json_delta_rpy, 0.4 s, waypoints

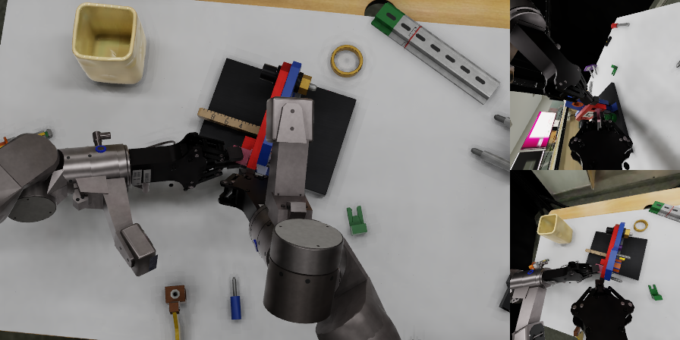R 340 25 117, 49 29 -82, 9 -95 -28, 0. L 371 43 82, 24 -94 -23, -42 11 -90, 7. Camera 149 -7 1087, 20 2 -98, 10 -99 0

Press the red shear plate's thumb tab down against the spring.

{"right": {"position": {"x": 0.0, "y": 0.1, "z": 0.1}, "rotation": {"roll": 0.1, "pitch": -0.1, "yaw": 0.0}}, "left": {"position": {"x": -1.2, "y": -2.3, "z": -4.3}, "rotation": {"roll": -4.2, "pitch": -16.9, "yaw": 0.8}, "grip": 0.00}}
